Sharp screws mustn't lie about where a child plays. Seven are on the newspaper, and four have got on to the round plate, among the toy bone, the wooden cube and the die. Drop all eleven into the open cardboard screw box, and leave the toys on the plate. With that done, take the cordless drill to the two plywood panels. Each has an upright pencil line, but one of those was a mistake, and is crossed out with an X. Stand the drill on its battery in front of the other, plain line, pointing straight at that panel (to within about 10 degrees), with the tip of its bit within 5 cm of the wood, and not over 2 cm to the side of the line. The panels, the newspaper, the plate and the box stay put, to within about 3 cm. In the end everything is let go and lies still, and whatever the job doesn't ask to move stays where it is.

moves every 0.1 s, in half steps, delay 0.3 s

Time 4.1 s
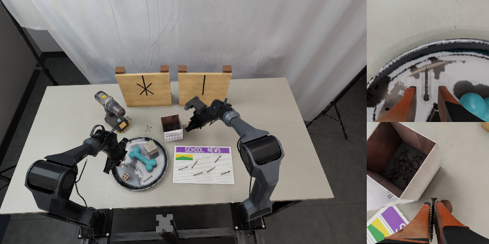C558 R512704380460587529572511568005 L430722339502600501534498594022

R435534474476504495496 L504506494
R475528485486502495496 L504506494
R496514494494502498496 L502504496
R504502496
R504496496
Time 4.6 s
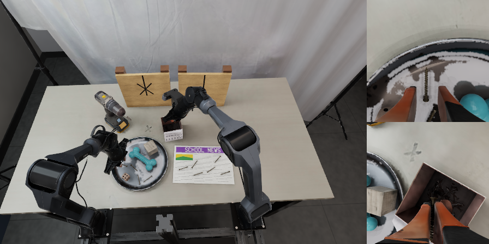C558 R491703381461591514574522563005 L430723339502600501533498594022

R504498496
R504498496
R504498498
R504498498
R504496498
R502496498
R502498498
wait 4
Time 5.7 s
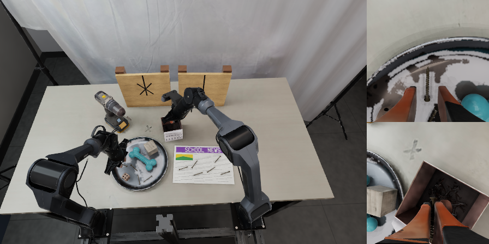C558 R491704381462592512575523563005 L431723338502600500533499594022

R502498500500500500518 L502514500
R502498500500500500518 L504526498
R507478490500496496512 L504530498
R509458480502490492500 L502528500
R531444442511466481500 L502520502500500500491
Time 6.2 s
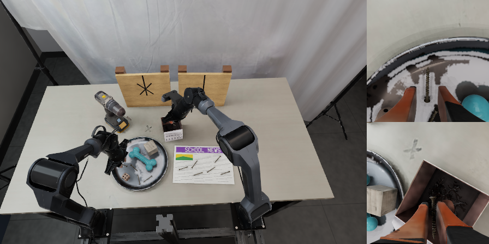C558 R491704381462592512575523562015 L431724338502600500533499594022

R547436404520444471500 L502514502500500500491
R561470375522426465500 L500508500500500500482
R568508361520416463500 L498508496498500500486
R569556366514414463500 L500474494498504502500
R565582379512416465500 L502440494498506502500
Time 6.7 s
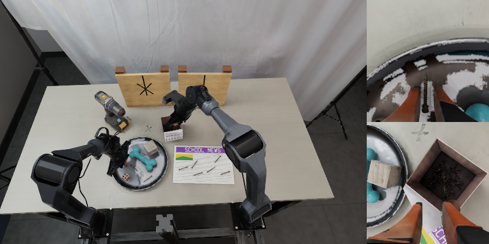C558 R498694371470595512564511576022 L431728339503600502533497594009

R560598393510420468500 L520390501512530503500
R556604399510420472500 L538352510526554503496
R553608407507424476500 L567350528536580504496
R551608413507426480500 L586360543540594504496
R533594442507446488500 L609384562534596504496
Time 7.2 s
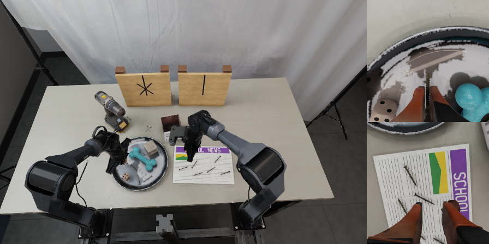C558 R512705345489599505512496599022 L434718339504600505539494592005

R516576469506466494500 L622402573530594502496
R500544492504482500500 L630422581524592501496
R496524500502490500500 L636440585520592501496
R496514500500494500500 L635458591520598497496
R496510498 L633470595520606495496
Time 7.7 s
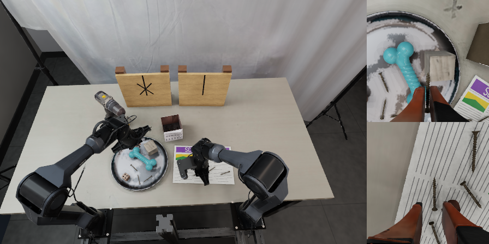C558 R520723331498600505474494596022 L454694351514596524585476548005

R498510498 L607506600520614493496
R498510498 L581538603521620491496
R498508498 L542556580517592491496
R498506498 L519558555513566491496
L507528524506534494496
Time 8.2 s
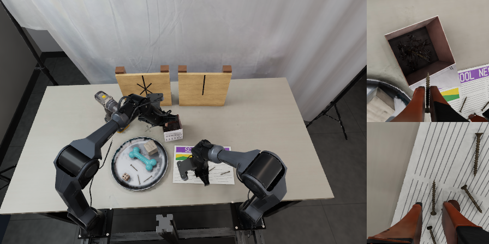C558 R520724331498600506472494596022 L480691373534592519593470477005

L503502514506516496496
L502486508504506496496
L502482506504504496496
L502484504
L500486504
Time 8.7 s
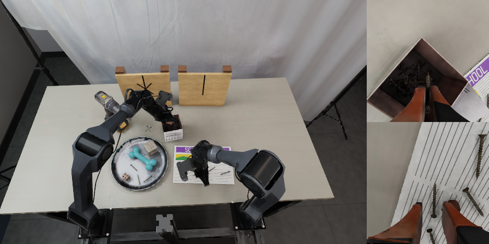C558 R520725331498600506470494595022 L483702382543590508577468445005

L498488502
L498490502
L498492500
L500494500
L500496500
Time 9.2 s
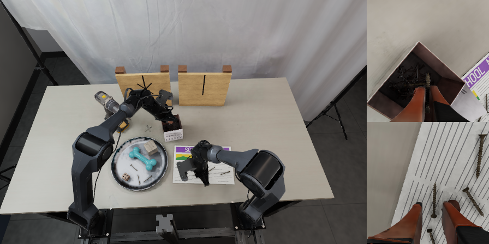C558 R520725331498600506470494595022 L484701383544589508576468444005

L500496500
L500496500
hold
hold
hold
hold
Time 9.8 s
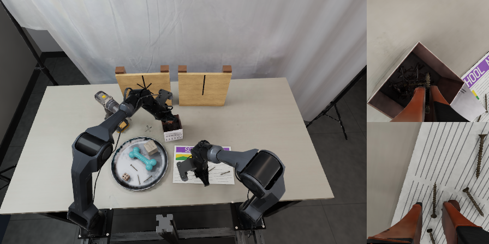C558 R520725331498600506470494595022 L484701383544589508576468443005

R496512502 L500500500500500500518
R492526502 L500498500500500500518
R492530502 L499478486498490506512
R494526502 L496456472493482510500
R496518502502502500493 L468450428485448521500
R498512502500502500493 L446454387478422531500
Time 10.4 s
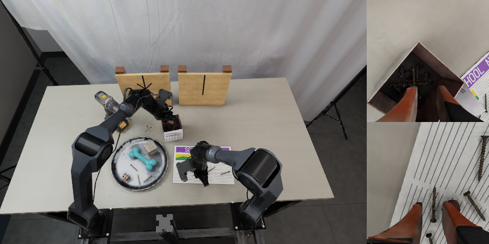C558 R519728331498600505470494595022 L484700383544589509576468444021

R498508500500502500482 L413484365474404531500
R500506498500502500485 L391510368474400529500
R496476506500506502500 L383542373479404521500
R491446514500510502500 L382560377483406517500
R474406543499532510500 L390584392483408511500
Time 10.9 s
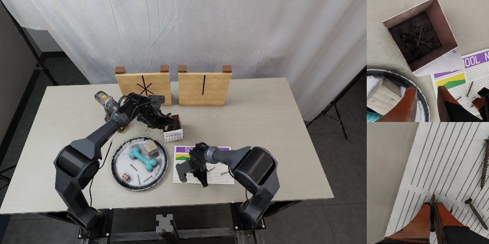C558 R519730331498600506469494595005 L475690364526596513596477484021

R458376574499552518496 L395598408486406507500
R447364595497568526496 L405620443480410507500
R442364603494574530496 L411636471474412507500
R440368607492578534496 L442622493480440505500
R440378611490578536496 L468606498486466503500
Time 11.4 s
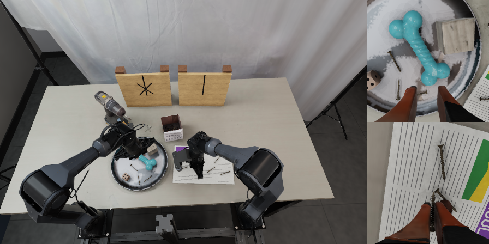C558 R514717339494600507486492599005 L453703338507599508586490550021

R437402621486580537496 L490566499494486502500
R435422631484582539496 L496536500498494500500
R435478629478582537496 L496518498
R435524623472580537496 L494514496
R453552586477560527496 L494514496
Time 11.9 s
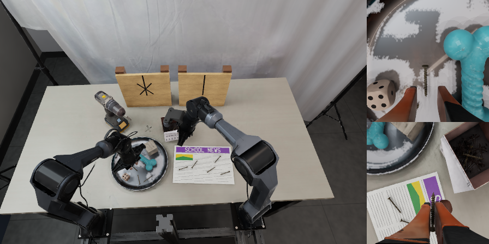C558 R500693365473596512545501589005 L444721336503600500566498575021

R469556560485542519496 L494514496
R484528533495522512496 L496512496
R491502520502512508496 L498508498
R497490512502508506496 L498504498
R500488508502506504496
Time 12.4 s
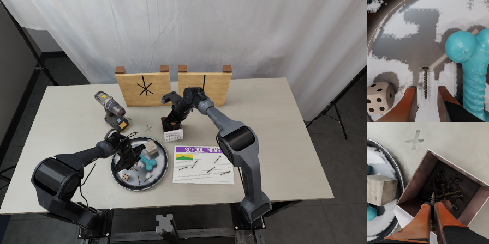C558 R492704379465593510573521565005 L444722335503600499565498576021

R502488506
R502488506
R502490506
R500490504
R500490504
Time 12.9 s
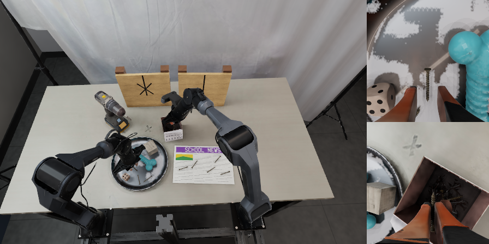C558 R491705380463592511574522563005 L443723335503600499564499576021

R500492502
R500492502
R498494500
R498498500
hold
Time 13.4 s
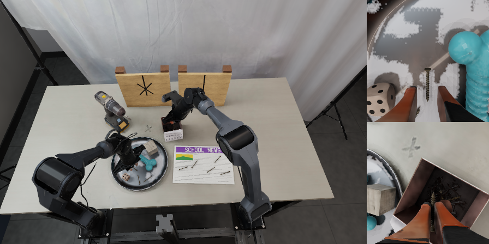C558 R491704380463592512575522562005 L443723335503600499564499576021

hold
R500498500500500500518 L502512498
R500498500500500500518 L506526496
R505476488496506496512 L504530496
R511452477492514494500 L504530498
R540442434481546481500 L504522500500502500492
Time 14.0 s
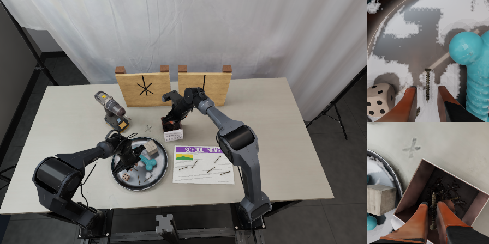C558 R491704380463592512575522562015 L443724335503600499564499577021

R566444393472574470500 L504516500500502500492
R583494370464598466500 L504508498500502500482
R590542363462608466500 L502508496498500502486
R585598378466608468500 L500478492498502502500
R580628394472604470500 L500446492498506504500
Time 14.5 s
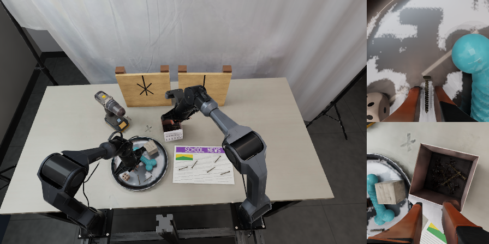C558 R498692366477597513594519528022 L444728336504600501564497577005

R571640410477598475500 L510400493504528506500
R565642415481592479500 L522364499512550509496
R547618440489566485500 L545360522518572509496
R530596464495540490500 L564368546520584507496
R517560483498516492500 L580386572520584501496
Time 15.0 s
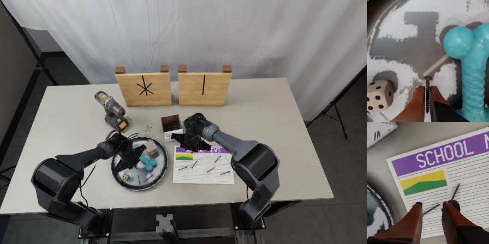C558 R510711343500600500592500461022 L445719335502600502569497572005

R513536491498504494500 L589400587518582495496
R510520493498500494500 L597420595517580491496
R510516493496498494500 L603434598517580489496
R512516493496498494500 L609452604517584483496
R513516491496498492500 L608466610519590477496
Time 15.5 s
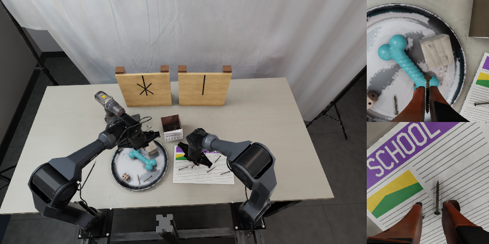C558 R512723338503600497580496440022 L460695350507599515596490525005

R510512493496498494500 L592508611518592471496
R506508494 L576540608516590467496
R504504496 L550554581513566473496
L531550556511542479496
L518522529509520486496
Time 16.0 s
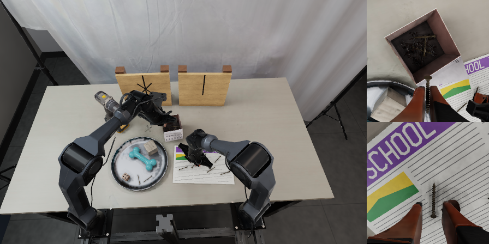C558 R513725337505600496580494440022 L479692373530594514591476466005

L515498515507510490496
L512486509506504494496
L510484507504502496496
L510486507504502496496
L508486506504502496496
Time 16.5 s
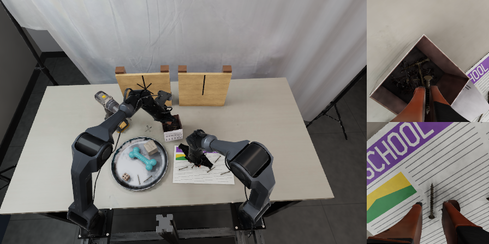C558 R514725337505600496580493440022 L482702382542590507577468445005

L506490502
L504494500
L504496500
L502496502
L500496502
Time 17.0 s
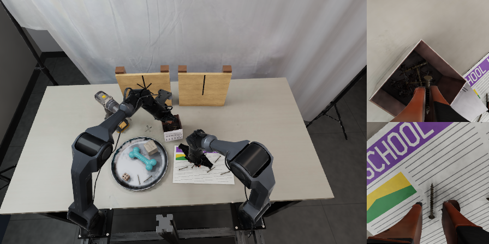C558 R514725337505600496580493440022 L483701383543590508577468444005

hold
hold
hold
R502512502 L500498500500500500518
R504526504 L500498500500500500518
R502530504 L497476486500496504512
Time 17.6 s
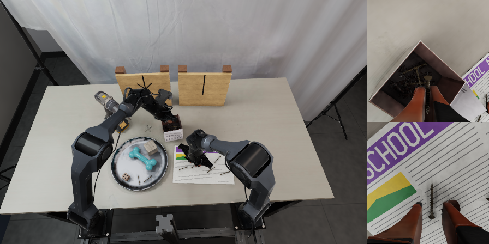C558 R514725337505600496580493440022 L483701383544589509576468444005

R500526506 L494456472497492510500
R500518506502500502493 L470448422493474524500
R500512504502500502493 L446450379488458535500
R502510502500500500482 L420488353478446537500
R504508500498500500485 L404522351470438532500
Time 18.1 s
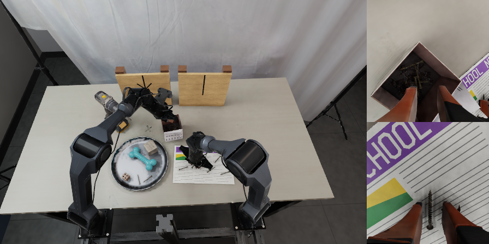C558 R514729337506600496580492440020 L483696381542590511579470447021

R504480498498496498500 L400560358469434526500
R502452502498494500500 L401580362471434524500
R489406519502474502500 L407590365477434523500
R470368540510454509496 L415592373481434521500
R457350556515434515496 L422600386485438517500
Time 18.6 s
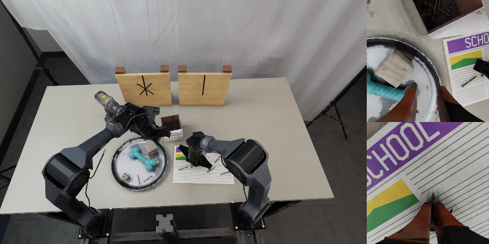C558 R514729338505600497580494441005 L468695352518598507597483484021

R455346562517424517496 L426608394487444515500
R450356575519416519496 L448598429493462512500
R443364583521412523496 L468586460498478508500
R434404603527410527496 L487550485502492504500
R429442620528408530496 L492528494
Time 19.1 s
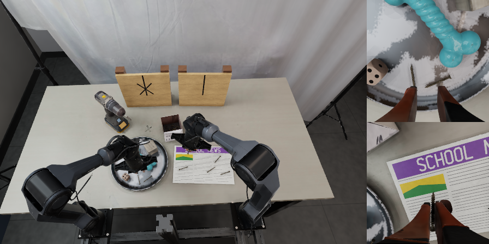C558 R508705348498600505597503474005 L453715326504600497596497528021

R425498622531408528496 L492514496
R426536616533406528496 L490510495
R444552579527430521496 L488510493498500506500
R459550552519454517496 L488510493498500506500
R477522527513478511496 L490508493
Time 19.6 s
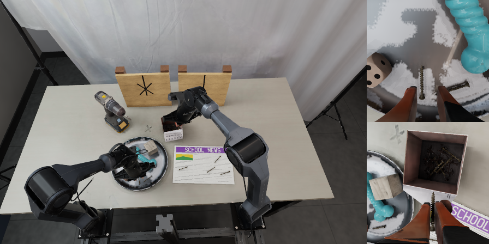C558 R497695371475596511591520538005 L451722323504600499594496534021

R485498517510490509496 L494506496
R493486512506496506496 L498502498
R496486508504500506496
R496486508504500506496
R496486508504500504496
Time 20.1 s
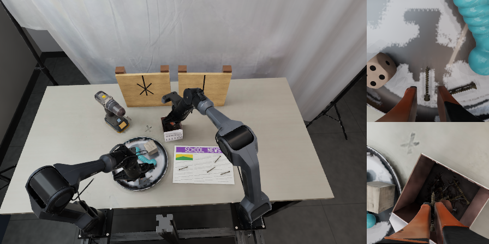C558 R492705380465593511575522562005 L450723322502600498594499534021

R496488508
R498490506
R498492504
R498494504
R498494502
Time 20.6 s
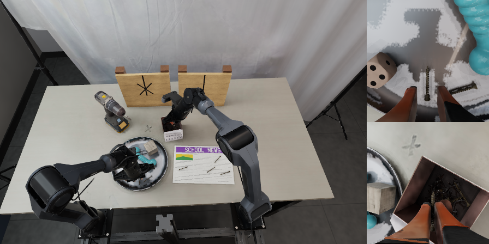C558 R491705380463592511575522562005 L450723322502600498594499534021

R500496502
hold
hold
R500498500500500500518 L498514502
R500498500500500500518 L498526506
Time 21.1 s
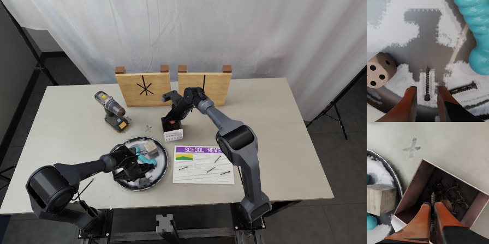C558 R491704381463592512575522562005 L450723322502600498594499534021

R512476493498510500512 L498532506
R523456485494518498500 L498528506
R565450455482552491500 L500520504500500498492
R606456426473580485500 L500514504500500498492
R626492401465602482500 L500508504500500500482
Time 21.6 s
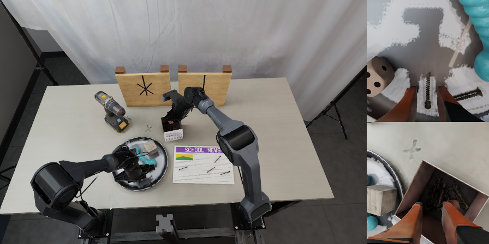C558 R491702381462592513576522561022 L450727323501600497594500534021

R628522389461612482500 L498506502500500500486
R616560384463614482500 L498476502
R606584386465612482500 L500448504498502500500
R594598389469608480500 L517406527502514496500
R588604389471606478500 L529378550509526490496
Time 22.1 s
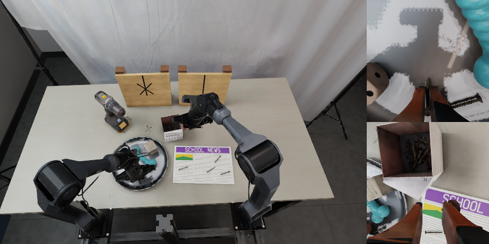C558 R510695362479597513598520504022 L451728323502600499594498534004

R584608392475602481500 L548374577513542487496
R582610396477598481500 L559384591515550485496
R560596425485570485500 L570396604517554485496
R539582452491544489500 L574408608515552485496
R519550477496520494500 L576418610517552485496
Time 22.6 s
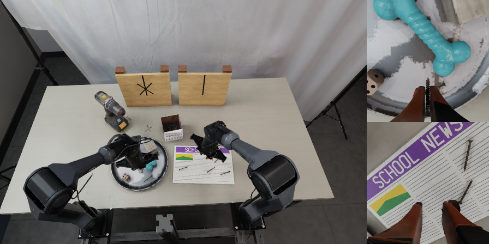C558 R526713339499600500574501432022 L456710333507600503598493519004

R511530485496508494500 L576422612519552483496
R509516488496502496500 L578436618521556479496
R511514487494500494500 L577448624523558477496
R511514485494500494500 L568494620519558473496
R513514485494500494500 L556532613516556471496
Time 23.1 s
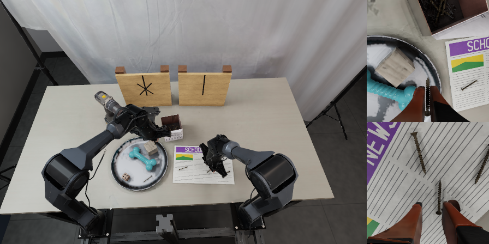C558 R530723333501600497553497416022 L472693358520597511596482481005

R511510489494500496500 L536552582509540476496
R506506492 L523552559507526480496
R502504496 L512524533507512486496
L511498519507506490496
L507484512506502492496
